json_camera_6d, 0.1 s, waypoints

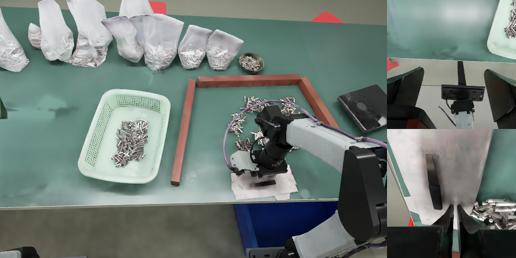R 237 139 774, -9 60 79, -18 -79 58, 5. L -401 -32 459, -12 3 99, 99 0 12, 87. Camera 736, 9 -49 -87
{"right": {"position": [0.237, 0.139, 0.774], "rotation": [-0.980, 0.085, -0.180, -0.176, -0.794, 0.582], "gripper": 0.005}, "left": {"position": [-0.401, -0.032, 0.459], "rotation": [-0.005, -1.000, 0.026, 0.993, -0.002, 0.119], "gripper": 0.087}}

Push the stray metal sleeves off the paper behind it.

{"right": {"position": [0.235, 0.098, 0.794], "rotation": [-0.980, 0.100, -0.170, -0.173, -0.851, 0.496], "gripper": 0.006}, "left": {"position": [-0.401, -0.032, 0.459], "rotation": [-0.004, -1.000, 0.026, 0.993, -0.001, 0.118], "gripper": 0.087}}
